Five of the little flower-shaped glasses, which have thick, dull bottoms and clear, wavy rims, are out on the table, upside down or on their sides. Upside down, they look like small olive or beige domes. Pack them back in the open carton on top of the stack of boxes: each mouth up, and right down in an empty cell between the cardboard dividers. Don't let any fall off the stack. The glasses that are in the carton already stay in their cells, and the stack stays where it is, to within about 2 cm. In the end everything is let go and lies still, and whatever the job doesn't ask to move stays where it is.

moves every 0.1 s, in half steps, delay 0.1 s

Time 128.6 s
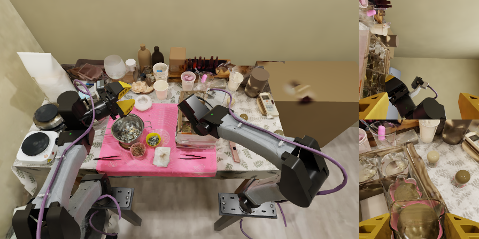C557 R537665366532560574592498461044 L465633363580502560500400504063

R498528498 L502494500
R498526498 L502494500
R498528498 L502496500
R498530498
R498524498
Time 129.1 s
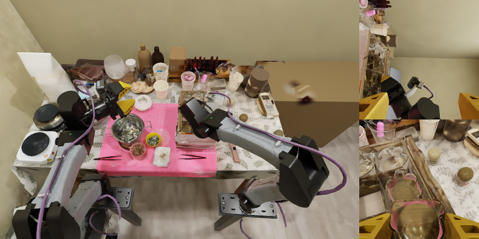C557 R537668365531559574592499461044 L465633363580501560500400503063

R498520498
R498516498
R500518498
R500518496
R500518496
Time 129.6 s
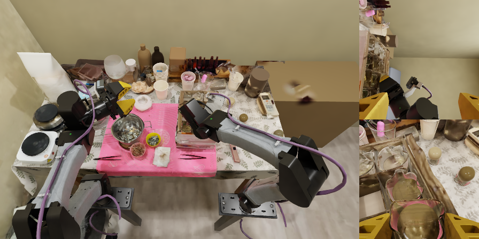C557 R537668366531559574592500461044 L465633363580501560500400502063

R500518496
R500518498
R500516498
R500514498
R500512498
R500512498
R500512498
R500512498
R500512498
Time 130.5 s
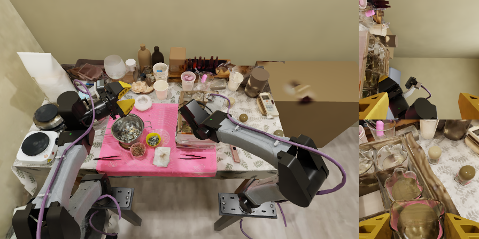C557 R537669366531559574592500461044 L465633363580501560500400502063

R500510498
R500506498
R500504498
R500504498
R500504498
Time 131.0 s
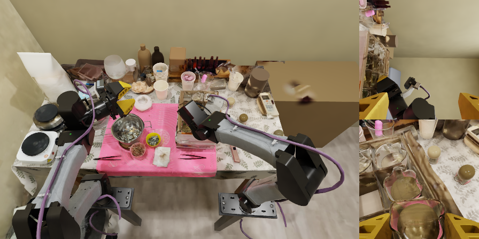C557 R536670365532558574592500460044 L465633363580501560500400502063

R500504498
R500504498
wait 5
R500502498498500498514
R500502498498500498512
R500502498498500500511
R506504498
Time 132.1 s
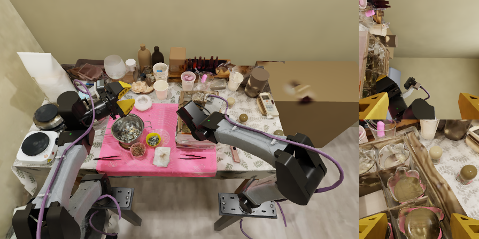C557 R536670366532558575592501460054 L465633363580501560500400502063

R506504496
R506504496
R508480498
R508454498
R522420505488498491500
R533390512481494487500
R573404530451482476500
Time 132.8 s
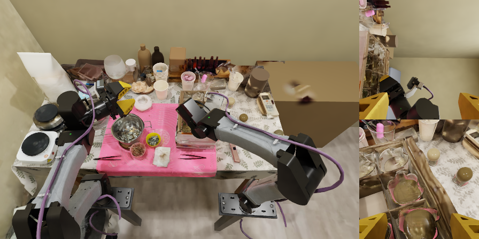C557 R537662367534559574591498459054 L465633363580501560500400502063

R610442536420470462500
R628496536394452461500
R619536528378434466500
R601564519372418490500
R589570516377410512500
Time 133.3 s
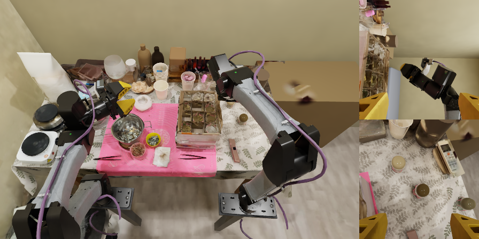C557 R564657380541582540591464481054 L465633363580501560500400502063

R576590512394406537500
R562608507411406556500
R526616493435420559500
R496610492459434556500
R474584493482454543500
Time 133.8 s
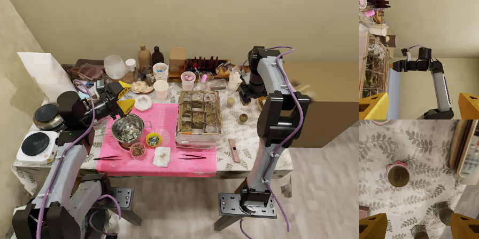C557 R584680385514599500594487531054 L465633363580501560500400502063

R464570496494468532500
R472554503499480522500
R480540507503488518500
R484522509503492514500
R484512507501494514500
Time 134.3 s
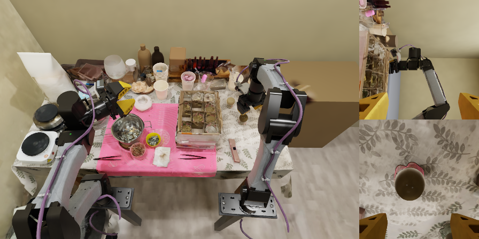C557 R581690384506600498591495542054 L465633363580501560500400502063

R484504505501494514500
R484504501499494514500
R484504499499494514500
R484504499499494514500
R484504497497494514500
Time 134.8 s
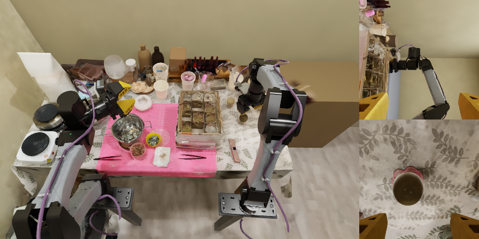C557 R581690385506600499590495542054 L465633363580501560500400502063

R484504497497494514500
R484504495497496514500
R484504495497496514500
R484504495497496514500
R484504495497496514500
R484504495497496514500
R484504495497496514500
R486522491498496510524
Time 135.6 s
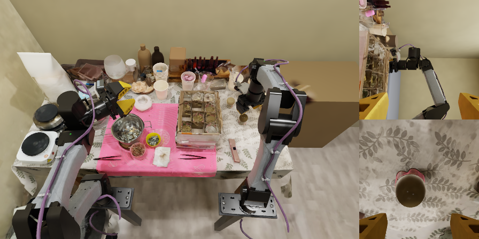C557 R580690385503600500590497544054 L465633363580501560500400502063

R489540485498498506524
R493552486498498504513
R496546498
R498534510506500502500
R499522514506500502500
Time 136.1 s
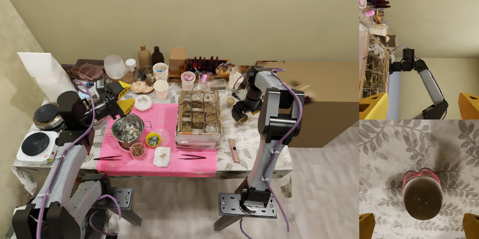C557 R579699381501600497590501544078 L465633363580501560500400502063

R500520510
R500518508
R498520504
R498522502
R498522502
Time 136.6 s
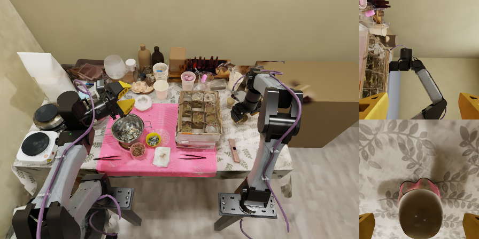C557 R579702382500600498590501544078 L465633363580501560500400502063

R498522504
R500516504
R500510504
R500506504
R498504502
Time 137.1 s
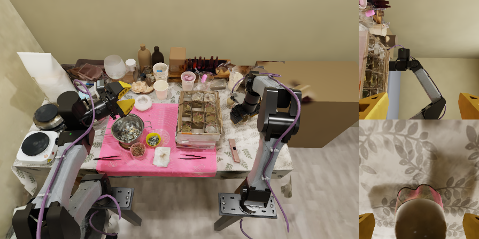C557 R579705382501600498590500544078 L465633363580501560500400502063

hold
hold
hold
R498502500500500502460 L500500500500500500508
R498502500500500500460 L500500500500500502508
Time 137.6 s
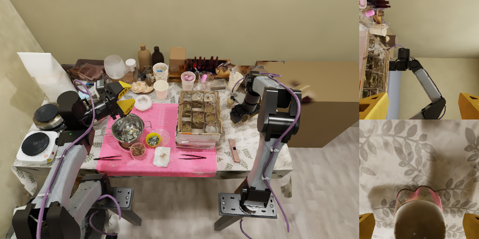C557 R578705383500600498590501544060 L465633363580501560500400502066

R498502500500500500460
R500502500500500500460
R502502498500500500460
R500502500500500500460
R500478500 L520498501
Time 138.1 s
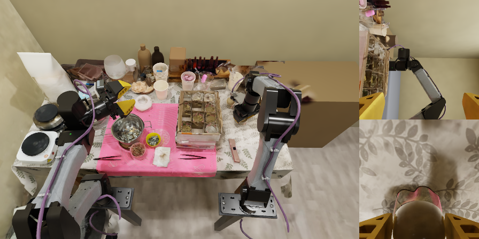C557 R578705383500600498590501544043 L465633363580501560500400502070

R500452500 L538496502
R498414500516502507490 L568490505502504500500
R496376502531504514490 L578486512502502500500
R486330507561506527490 L597480519504510500500
R478298503580508538490 L607474523508516498500
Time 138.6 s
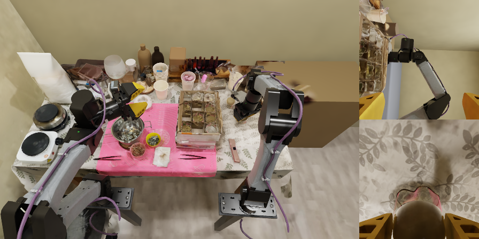C557 R578696382495600507590502543043 L480634361586504551501400506070

R456296504596504551490 L615470526512522499500
R433304511603496559490 L619466524514526495500
R405320513607484567490 L609460519518520493500
R387324514609476572490 L599462517520514491500
R371324514606464573490 L573474518518506491500
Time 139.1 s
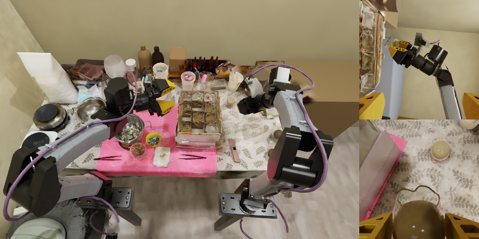C557 R567668377464576554589510545043 L505637364594508532505401509070

R363316511607456571490 L555484521516498491500
R358312505603448565490 L533486522516494491500
R346310492599442557490 L521482517516494491500
R355320485588448544490 L511474513516496491500
R369330479578458534490 L505472510514496491500
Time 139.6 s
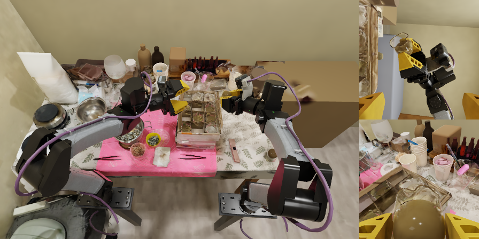C557 R540651377427526564568516572043 L512640367595507532505400507070

R397362483561474523490 L504474506512496493500
R419394488545488516490 L504476506510498495500
R452432498531498512490 L504478504510498495500
R478456507522506509490 L504478504510498495500
R497466514518510507490 L504478504510498495500
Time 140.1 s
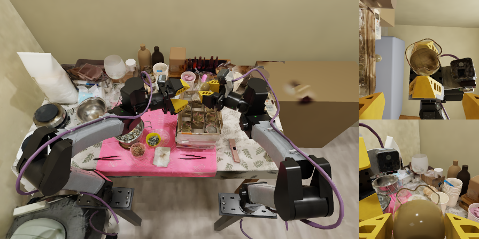C557 R523640374416508554555506583043 L512639367594506532504400506070

R503462512516510505490 L504478504510498495500
R504456506516508505490 L504478504510498495500
R502454504518506505490 L504478504510498495500
R502454504518506505490 L504480504508498494500
R502454504518506505490 L502484504506498496500
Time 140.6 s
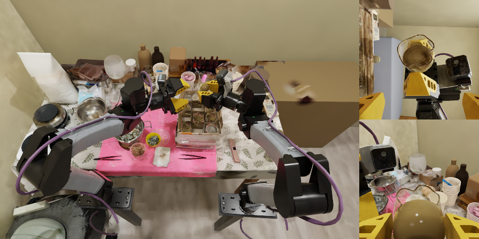C557 R523641375417508556556506583043 L512638367594504533503400504070

R502456504516506505490 L502490502
R502456504516506505490 L502494502
R502456504516506505490 L502494500
R502456504516506505490 L500494502
R502456504516506505490 L500494502
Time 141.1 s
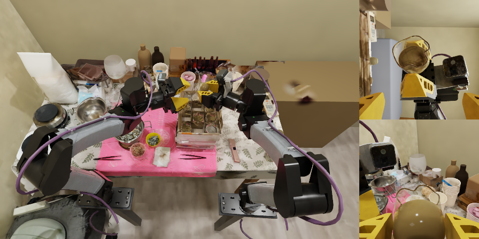C557 R523641375417508556556506583043 L513637367594503533502400503070

R502456504516506505490 L500496502
R502458502516504505490 L500496502
R502462500514504505490 L500496502
R500470498510502502490 L500496502
R500474498508502502490 L500496502
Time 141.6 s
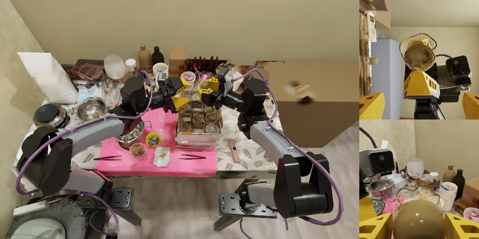C557 R524639376418504558558504581043 L513637367594503533502400503070

R500478496508500500490 L500496502
R500478496508500500490
R500478496508500500490
R500478496508500500490
R500478496508500500490
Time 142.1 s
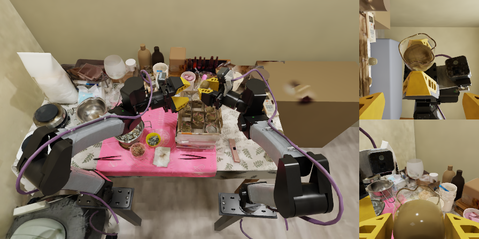C557 R523639376418504558558504581043 L513637367594502533502400502070

R500478496508500500490
R500478496508500500490
R500480496506500500490
R500482498
R500488500
R500492502
R500492502
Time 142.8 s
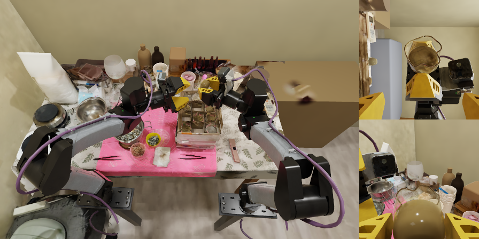C557 R524637376418503558558503581043 L513637367594502533502400502070

R500492502
R500492502
R500492502
R500492502
R500492502
R500494502
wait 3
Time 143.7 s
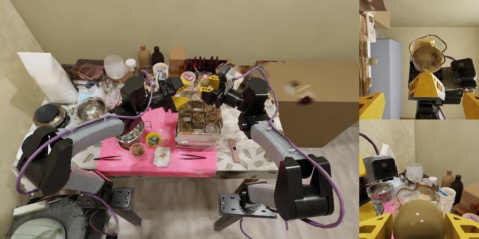C557 R523636376418502558558502582043 L513637367594502533502400502070

hold
L515498517
L526496531
L532494540
L523496523
L519498515
L519500511
